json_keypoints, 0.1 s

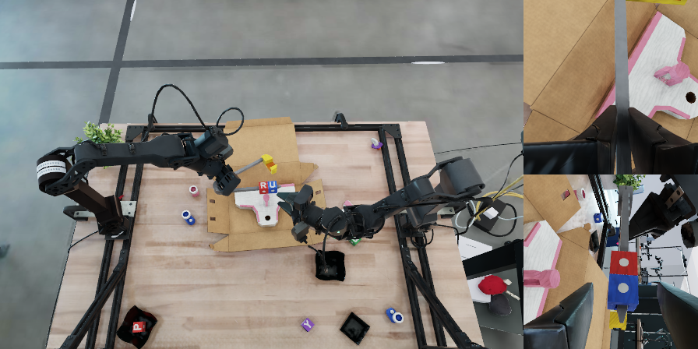R 34 -48 161, 54 82 -21, 21 11 97, 43. L 124 101 142, 13 -52 -84, -80 -55 22, 9. Camera -305 10 1041, 43 0 -90, -1 -100 0
{"right": {"points": [-30.3, -146.3, 185.9, 27.4, -51.6, 130.3, 40.6, -44.6, 191.9]}, "left": {"points": [108.0, 163.1, 243.1, 112.2, 92.7, 144.9, 135.3, 108.7, 138.7]}}

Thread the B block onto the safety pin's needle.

{"right": {"points": [-35.7, -179.3, 195.2, 15.6, -96.9, 116.8, 20.1, -69.0, 178.7]}, "left": {"points": [105.2, 168.6, 240.0, 115.1, 101.2, 140.7, 131.3, 112.3, 136.8]}}
